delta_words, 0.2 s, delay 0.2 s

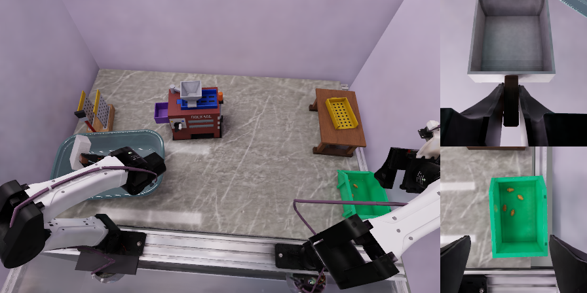R 464 604 261, 5 71 70, 100 1 -8, 85. L -380 650 327, -78 33 53, -31 54 -79, 14. Camera 849, 1 87 50, 100 -1 0

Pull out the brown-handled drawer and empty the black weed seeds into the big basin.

R right 0 tipaway 0 open 1 L right 2 away 2 tipaway 34 ccw 15 tipright 23 close 14
